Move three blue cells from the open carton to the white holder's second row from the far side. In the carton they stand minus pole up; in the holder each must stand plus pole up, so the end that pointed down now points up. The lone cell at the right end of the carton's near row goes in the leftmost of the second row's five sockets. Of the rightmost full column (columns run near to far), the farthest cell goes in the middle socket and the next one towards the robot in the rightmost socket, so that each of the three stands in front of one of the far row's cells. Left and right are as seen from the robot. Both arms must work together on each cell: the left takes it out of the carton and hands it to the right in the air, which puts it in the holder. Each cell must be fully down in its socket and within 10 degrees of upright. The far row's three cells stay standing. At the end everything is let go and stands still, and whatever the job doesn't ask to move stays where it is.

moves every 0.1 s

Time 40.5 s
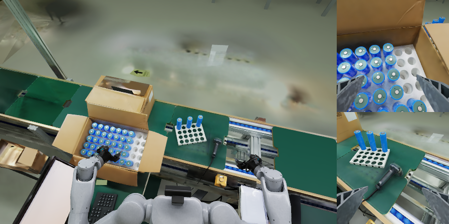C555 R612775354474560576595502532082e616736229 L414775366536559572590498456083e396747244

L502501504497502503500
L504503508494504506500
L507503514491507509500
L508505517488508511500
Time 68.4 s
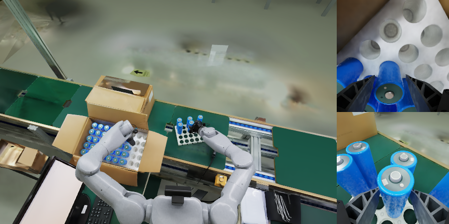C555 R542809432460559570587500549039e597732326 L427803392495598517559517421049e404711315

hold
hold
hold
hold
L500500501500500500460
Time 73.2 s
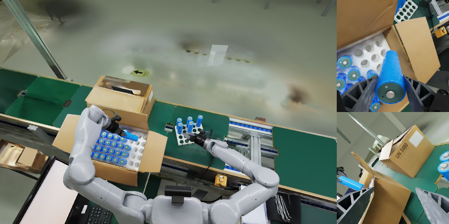C555 R524774394418517554547574548063e618730303 L429755380545589504566470431039e405690301

R478475473493502522500 L534491493490491472490
R479475474493502522500 L544497493490492472490
R478476473492502522500 L550502491490493472490e487520498
R478475473492502522500 L553502491490493471490e486523496
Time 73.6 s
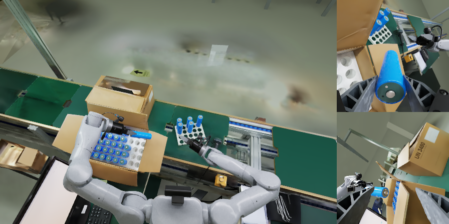C555 R514762382418495556518592535063e620733299 L449751379580560504552433447039e400700301

R479477474493502520500 L553503489489493472490
R481480477494502518500 L553502489489493471490
R485484482496501514500 L553501489490494472490
R488488486497500511500 L551502489490494473490
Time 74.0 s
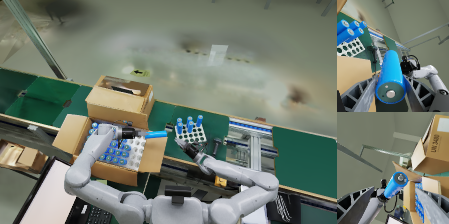C555 R507754374422481560497596527063e620736299 L471751377597523509525411461039e396709301

R494494493498500506500 L541502490492495478490
R497498497 L530504492493497484490
L515501495496499492490
L506501496e498506499
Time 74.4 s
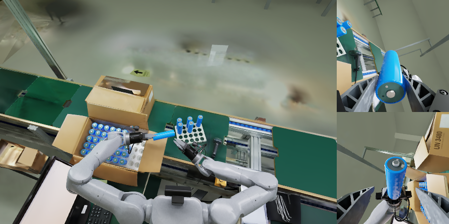C555 R506754372422480559494596526063e619737300 L481752375599506512510406468039e396712303

R501499501 L501498499e497506497
R501499501 L500498499
hold
hold
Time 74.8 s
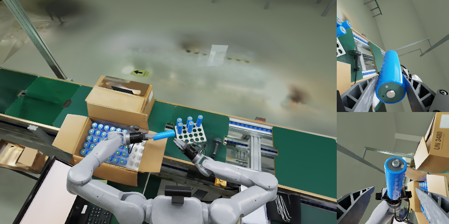C555 R506753372422479560494596526063e619737300 L481752375599506512510406468039e395714302

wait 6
R494498506
R487496512
R481494516500500500493
R479493517501500501493
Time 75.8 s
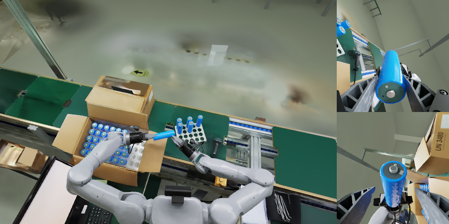C555 R501752377423479561494597525058e616738305 L481752375599505512509406468039e395714302

R481493514501500501492
R483495512500500500495
R490498506500500500460
R496498502501499500460
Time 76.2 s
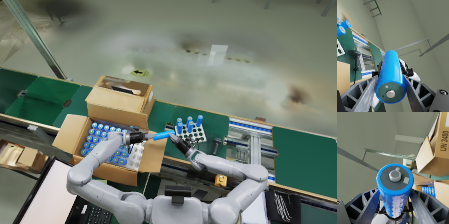C555 R496750381424478561493596526039e612739311 L481752375599506512509406468039e395714302

R499500501500500500462
R500500500500500500462
R499500500500500500462
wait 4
L500500499500500500514
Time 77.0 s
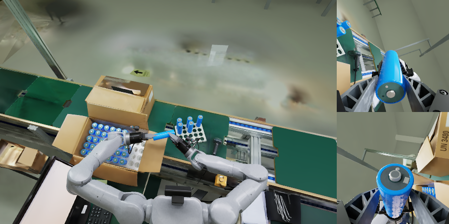C555 R496750381424478561493596526039e612739311 L481752375599505512509406468040e395714302

L500500499500500500509
L501500500500500500507
L500503501
L500502501
L499502500
R513500503500500499490 L488502498
